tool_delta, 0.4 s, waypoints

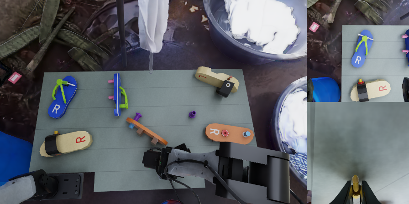R 152 787 33, 39 91 16, -40 1 92, 12. L -385 423 209, -2 88 47, 100 -1 5, 98. Camera 883, 2 95 31, 100 -2 0

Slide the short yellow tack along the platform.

R497500502500498499488 L500500500
